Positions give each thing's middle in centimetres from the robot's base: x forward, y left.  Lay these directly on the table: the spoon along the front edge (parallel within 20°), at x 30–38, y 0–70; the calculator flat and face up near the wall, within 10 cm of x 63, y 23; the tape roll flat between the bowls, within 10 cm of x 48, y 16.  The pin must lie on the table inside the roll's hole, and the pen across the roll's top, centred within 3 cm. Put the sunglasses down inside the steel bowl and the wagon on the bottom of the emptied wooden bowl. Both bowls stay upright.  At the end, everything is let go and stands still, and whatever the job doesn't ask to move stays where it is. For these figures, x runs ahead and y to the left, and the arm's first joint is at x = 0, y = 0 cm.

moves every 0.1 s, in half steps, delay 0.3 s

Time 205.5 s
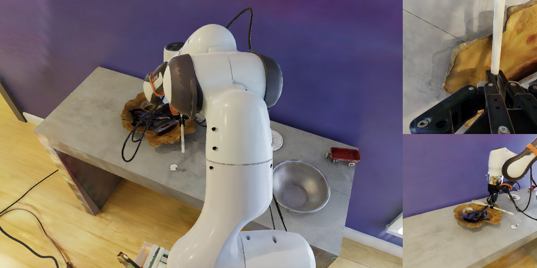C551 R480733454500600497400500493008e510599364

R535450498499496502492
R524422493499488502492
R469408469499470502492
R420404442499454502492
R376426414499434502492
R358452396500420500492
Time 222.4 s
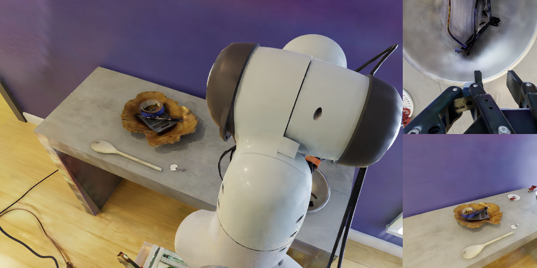C551 R550720390499600498441498419031e527567321

R437600536503516500500
R470584527500512500500
R492560525500510500500
R501536527500506500500
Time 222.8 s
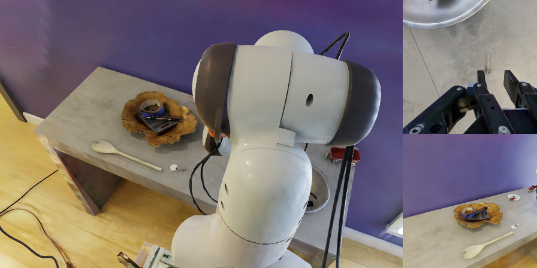C551 R531727395500600500434500425029e526570327

R502520525
R501514524
R499512520
R497512516
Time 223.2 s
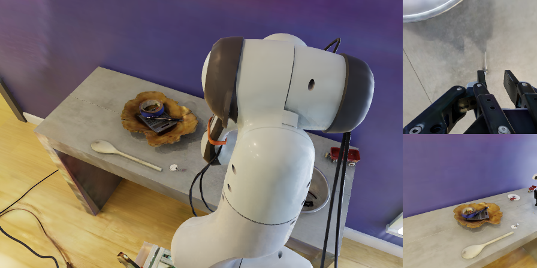C551 R531732395499600499433498426029e527572333

R497512510
R498508506
R500504503
hold
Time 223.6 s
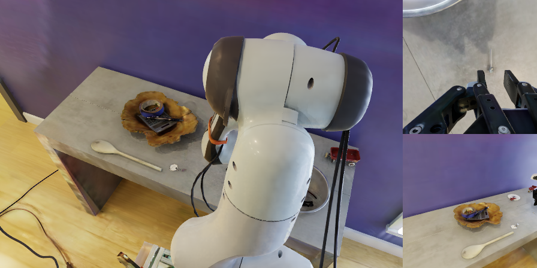C551 R531733398500600500432499427029e528573335

hold
R501496498
R500496497
R500496497
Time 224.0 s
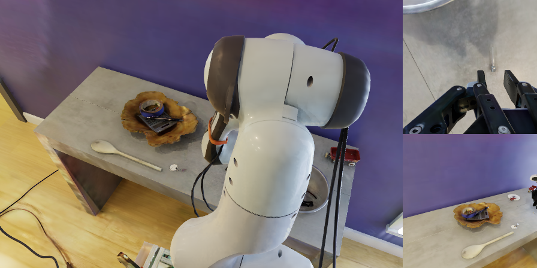C551 R531734398499600500432499427029e528574336

R500496497
R500496497
R500496497
R500496497
R494512495501494498500
R489526494501490498500
R488528493500492500500
R488538493499492502500
R489542494499494502500
R493542496
R493540499499496502500
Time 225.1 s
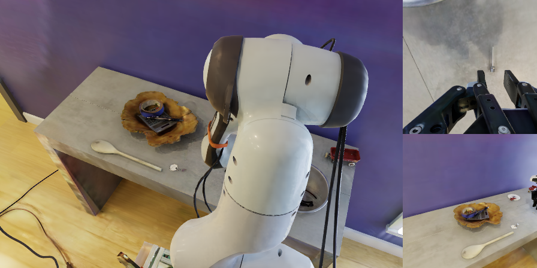C551 R530736398500600500435500424029e528575338

R496532502
R498528506
R499528507
R499530507
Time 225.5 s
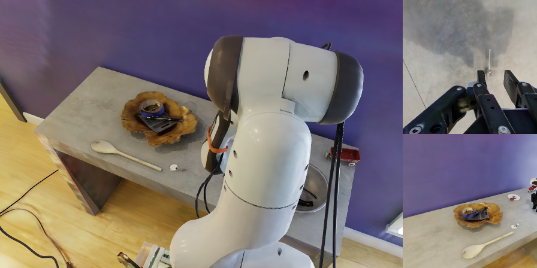C551 R529740397500600500437500422029e528577341

R501532506
R501528506
R501522506
R501516508
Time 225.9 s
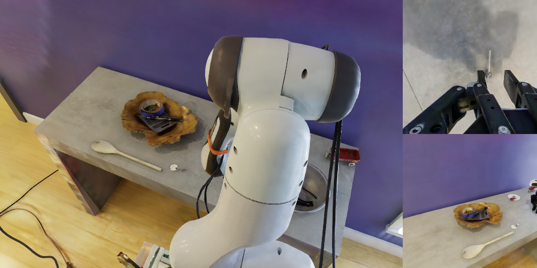C551 R529742397500600500438500422029e529579343

R499514507
R499512507
R501512506
R501512506
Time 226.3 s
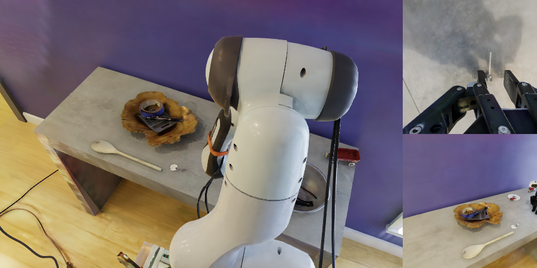C551 R529743397500600500438500422029e529580345

R500508503
R500506503
hold
hold
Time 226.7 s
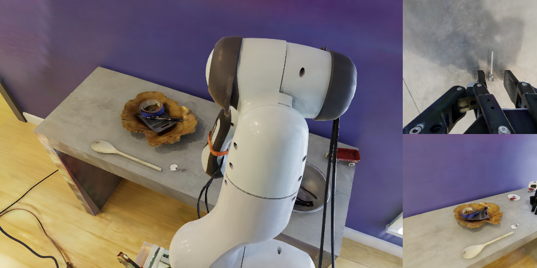C551 R529744397500600500437499422029e529581346

hold
hold
hold
hold
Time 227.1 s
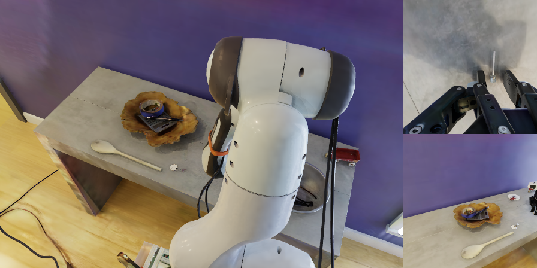C551 R529745398499600500437499422029e529581347

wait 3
R500496497501500498470
R500496497501500498470
R500496497500500500473
R500496497500500500483
R501496496500500500493
R501496496500500500495
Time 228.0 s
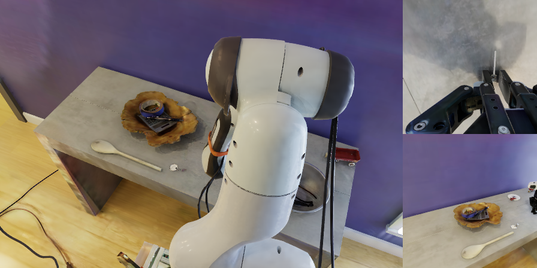C551 R529745398500600500437500422007e529581347

R501496496500500500495
R501496496500500500495
R500496497
hold
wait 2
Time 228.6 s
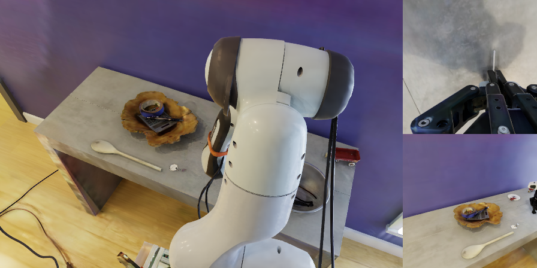C551 R529745398500600500437500422005e529581346

hold
hold
R500482500
R499464502
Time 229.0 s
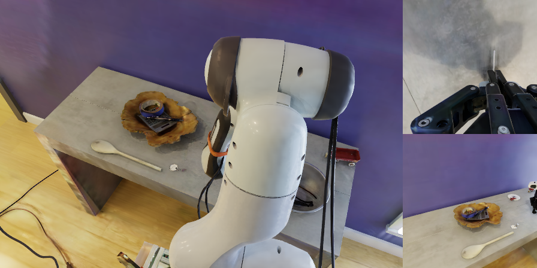C551 R528744398500600500437500422005e528580345

R482452522500498500495
R467446540497494500495
R441452575497490500495
R418460606497486500495
R402476632497484500495
R392490644496484502495
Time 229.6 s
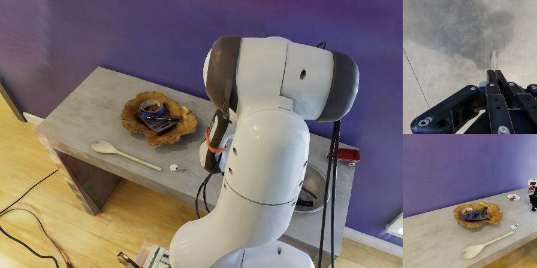C551 R525737402500600501439501421005e527578342

R396512640496486502495
R403532627495490503495
R431558593495494503495
R454576566493498502495
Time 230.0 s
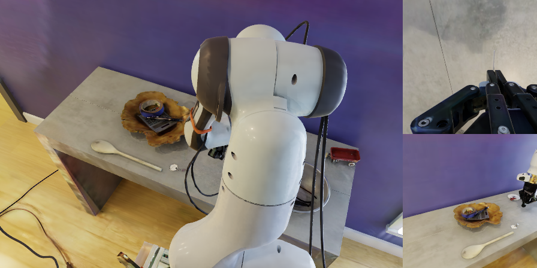C551 R511730420501600503447503415005e523579344

R475584539493500502495
R490582525494500501495
R498564519
R498548519
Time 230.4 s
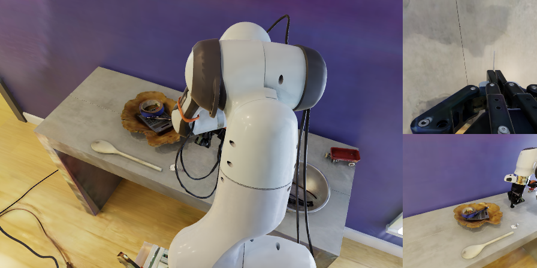C551 R503736430500600502449501414005e521585352

R495534519
R492524519
R493522518
R492520516
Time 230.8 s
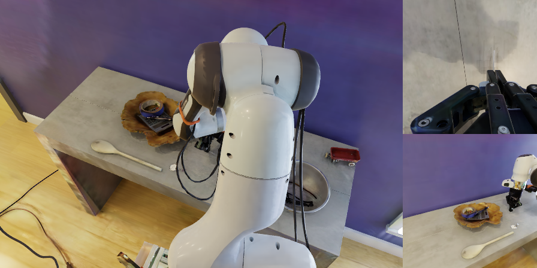C551 R503742430500600500449500414005e521589356

R493522515
R493522515
R494522513500500500517
R497518510500500500517
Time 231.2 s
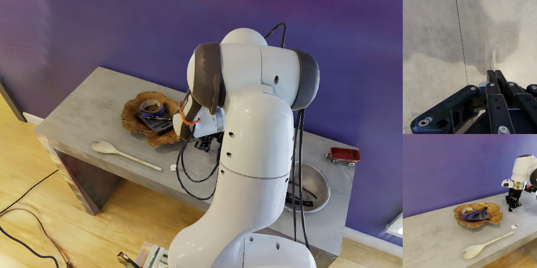C551 R503742430500600500449500414005e521590357

R499510507500500500516
R500502503500500500506
hold
R501496498
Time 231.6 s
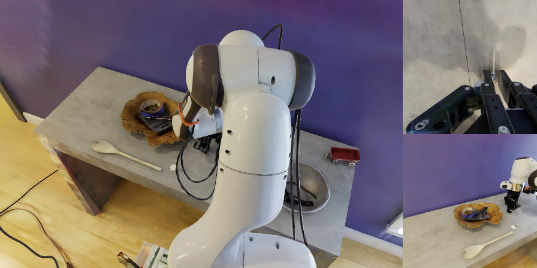C551 R502745432500600500449500414022e521592359

R501496496
R501496496
R501496496
R501496496
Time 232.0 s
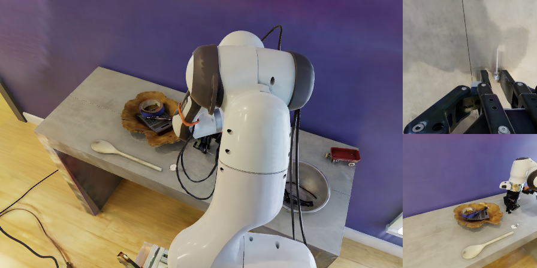C551 R502744433500600500449500414021e520591358

R501496496
R501496496
R501496496
R501496496
R501496496
R501476496
R500454497
R482420506497502500500
R465394515494504501500
R428386537493508502500
R399390557493512502500
R374412578490514502506
R358436588490514502506
